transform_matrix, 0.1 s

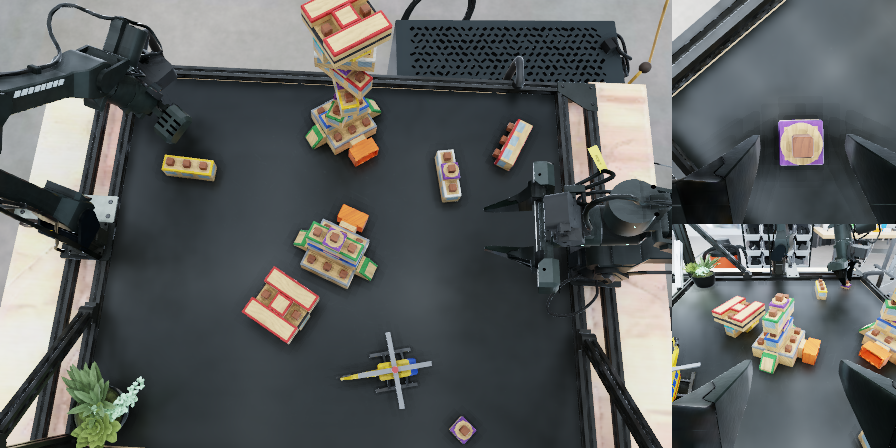R 3 -235 200, 1 94 -33, 100 -2 -1, 57. L 264 349 29, 26 -22 -94, -63 -77 0, 56. Camera -223 -13 959, 28 2 -96, 5 -100 0
right matrix: 0.018 1.000 0.013 0.003 0.333 -0.018 0.943 -0.235 0.943 -0.012 -0.333 0.200; gripper: 0.057
left matrix: 0.729 -0.634 0.257 0.264 -0.596 -0.773 -0.216 0.349 0.336 0.004 -0.942 0.029; gripper: 0.056

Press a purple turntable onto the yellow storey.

right matrix: 0.018 1.000 0.014 0.003 0.333 -0.019 0.943 -0.235 0.943 -0.012 -0.333 0.200; gripper: 0.058
left matrix: 0.730 -0.634 0.254 0.263 -0.597 -0.773 -0.216 0.350 0.333 0.006 -0.943 0.024; gripper: 0.057
